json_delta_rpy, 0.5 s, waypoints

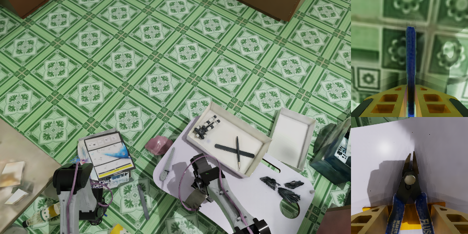R 333 -104 276, 0 -1 -100, 49 87 -1, 43. L 188 374 15, 6 18 -98, 94 -33 0, 7. Camera 159 -15 1321, 42 7 -91, 17 -99 0

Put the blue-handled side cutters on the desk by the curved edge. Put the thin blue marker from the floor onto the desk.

{"right": {"position": {"x": -0.1, "y": -0.1, "z": 0.1}, "rotation": {"roll": 0.0, "pitch": -0.1, "yaw": 0.0}, "grip": 0.35}, "left": {"position": {"x": 0.2, "y": -0.3, "z": 0.0}, "rotation": {"roll": 0.1, "pitch": -0.1, "yaw": -0.1}, "grip": 0.03}}
